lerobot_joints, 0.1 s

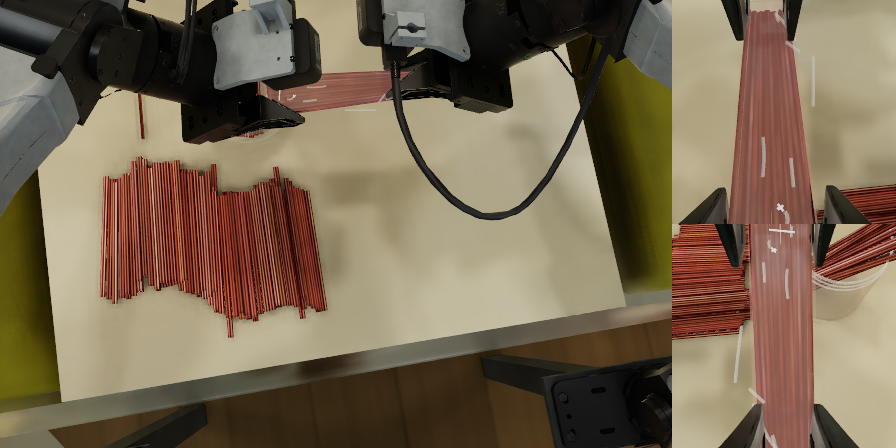R joints 19 99 82 -55 -36 -60, 325 -93 161, 4 63 -77, 100 -9 -2, 23. L joints -29 110 92 -51 40 58, 330 6 156, -7 -70 -72, -100 8 2, 43. Camera 121 -3 729, 15 -2 -99, -16 -99 0
{"right_j1.pos": 18.9, "right_j2.pos": 99.2, "right_j3.pos": 81.6, "right_j4.pos": -54.8, "right_j5.pos": -36.0, "right_j6.pos": -59.7, "right_grip.pos": 24, "left_j1.pos": -28.6, "left_j2.pos": 110.3, "left_j3.pos": 91.8, "left_j4.pos": -50.7, "left_j5.pos": 40.2, "left_j6.pos": 58.1, "left_grip.pos": 44}

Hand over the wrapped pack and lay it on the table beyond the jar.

{"right_j1.pos": 18.9, "right_j2.pos": 99.2, "right_j3.pos": 81.6, "right_j4.pos": -54.8, "right_j5.pos": -36.0, "right_j6.pos": -59.7, "right_grip.pos": 19, "left_j1.pos": -28.5, "left_j2.pos": 110.8, "left_j3.pos": 92.2, "left_j4.pos": -50.7, "left_j5.pos": 40.2, "left_j6.pos": 58.1, "left_grip.pos": 36}
